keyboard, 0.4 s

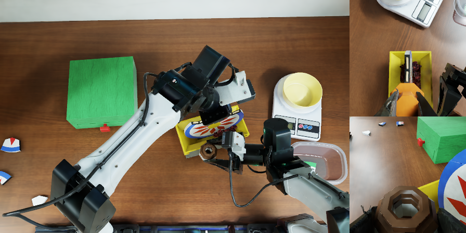R 86 789 193, -94 31 15, 16 1 99, 47. L 118 680 284, 54 82 18, 28 3 -96, 18. Camera 906, -1 94 35, 100 1 0

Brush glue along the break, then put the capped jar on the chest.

R> x11 L> d12 f3 w4 e1 x13
